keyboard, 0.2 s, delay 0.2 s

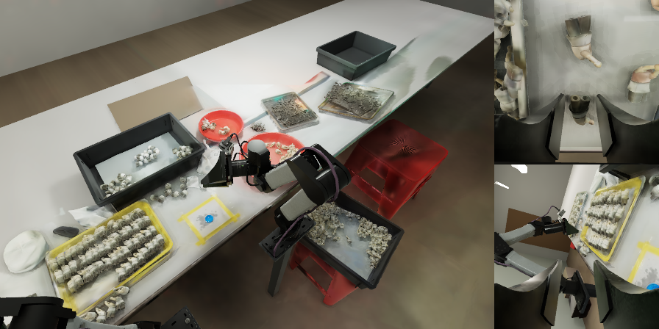R -137 666 499, -99 1 -11, -3 93 37, 39. L -611 818 56, -29 89 35, 76 -1 65, 38. Camera 837, 0 76 65, 100 0 0

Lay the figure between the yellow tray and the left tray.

L> a2 r24 j4
